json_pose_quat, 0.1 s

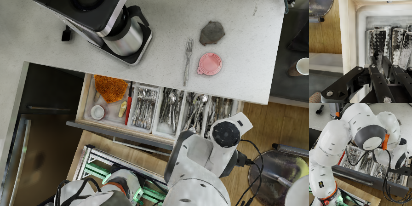R 381 -338 -90, 2 -20 -98, -11 97 -20, 17. Camera 384 -153 753, 1 18 -98, 33 -93 -16
{"arm": {"position": [0.381, -0.338, -0.090], "rotation": [0.004, -0.057, 0.993, -0.101], "gripper": 0.017}}

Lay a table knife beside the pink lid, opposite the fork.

{"arm": {"rotation": [0.004, -0.058, 0.993, -0.100], "gripper": 0.000}}
